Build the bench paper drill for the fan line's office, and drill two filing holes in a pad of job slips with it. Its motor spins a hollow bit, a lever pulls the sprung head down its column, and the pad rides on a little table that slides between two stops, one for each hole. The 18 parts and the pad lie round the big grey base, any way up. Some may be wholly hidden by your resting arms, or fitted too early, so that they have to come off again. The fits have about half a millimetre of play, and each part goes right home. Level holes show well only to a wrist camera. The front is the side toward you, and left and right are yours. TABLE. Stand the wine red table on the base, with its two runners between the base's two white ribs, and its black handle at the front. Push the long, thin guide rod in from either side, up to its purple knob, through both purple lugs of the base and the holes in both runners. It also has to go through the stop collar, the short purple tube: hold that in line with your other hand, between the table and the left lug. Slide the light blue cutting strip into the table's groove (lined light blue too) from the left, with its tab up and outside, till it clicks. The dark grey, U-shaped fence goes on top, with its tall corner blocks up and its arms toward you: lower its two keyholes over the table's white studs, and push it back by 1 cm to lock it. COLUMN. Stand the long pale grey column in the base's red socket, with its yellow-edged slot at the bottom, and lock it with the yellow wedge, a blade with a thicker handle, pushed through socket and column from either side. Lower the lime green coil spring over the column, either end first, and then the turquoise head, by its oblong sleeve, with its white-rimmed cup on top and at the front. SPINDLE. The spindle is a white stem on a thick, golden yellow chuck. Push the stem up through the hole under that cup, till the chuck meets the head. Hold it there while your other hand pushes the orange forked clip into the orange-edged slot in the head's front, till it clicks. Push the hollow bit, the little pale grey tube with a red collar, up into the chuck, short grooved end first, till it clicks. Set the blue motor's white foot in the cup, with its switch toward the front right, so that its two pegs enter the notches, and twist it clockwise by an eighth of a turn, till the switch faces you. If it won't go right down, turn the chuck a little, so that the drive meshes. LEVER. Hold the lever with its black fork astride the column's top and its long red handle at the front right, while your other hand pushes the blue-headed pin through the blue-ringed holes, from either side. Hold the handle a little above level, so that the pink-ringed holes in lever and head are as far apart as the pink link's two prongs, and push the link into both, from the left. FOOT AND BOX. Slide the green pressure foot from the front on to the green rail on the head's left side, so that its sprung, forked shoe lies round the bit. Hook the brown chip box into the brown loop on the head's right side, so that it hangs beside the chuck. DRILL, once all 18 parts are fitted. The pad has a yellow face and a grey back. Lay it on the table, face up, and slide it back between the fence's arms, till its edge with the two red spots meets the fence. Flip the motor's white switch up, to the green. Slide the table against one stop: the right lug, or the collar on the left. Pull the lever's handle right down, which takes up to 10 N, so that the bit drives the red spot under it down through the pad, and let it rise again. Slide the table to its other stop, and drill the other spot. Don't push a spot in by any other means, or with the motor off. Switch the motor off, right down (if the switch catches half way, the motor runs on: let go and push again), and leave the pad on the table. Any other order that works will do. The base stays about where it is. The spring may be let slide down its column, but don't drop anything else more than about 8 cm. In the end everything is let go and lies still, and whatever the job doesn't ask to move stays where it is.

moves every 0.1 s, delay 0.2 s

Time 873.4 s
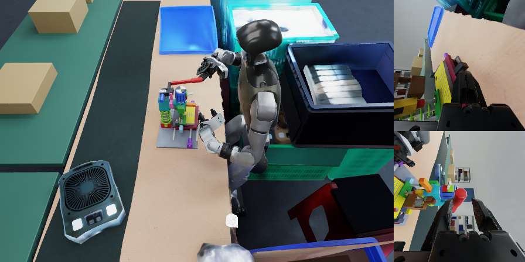C553 R498673449442500418499400501034e562692500 L505724439492549587553576462000e545702375

R506498509 L497488490502499501500
R505498510 L496485490503498502500
R505499510 L496484490503498502500
R506498509 L496484490502498502500
